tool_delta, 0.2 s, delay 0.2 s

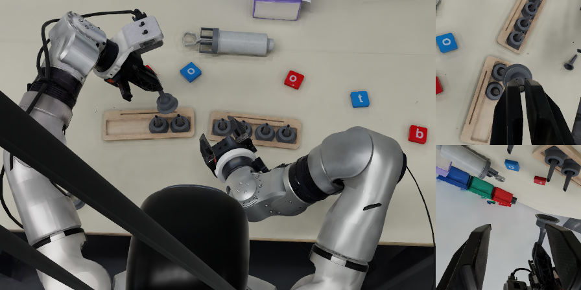R 0 816 388, -27 47 84, -83 33 -45, 49. L -103 789 460, 63 78 -1, 31 -26 -92, 6. Camera 955, 0 91 40, 100 0 0

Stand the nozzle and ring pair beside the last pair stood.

R527520493487515493501 L452476508508489513494
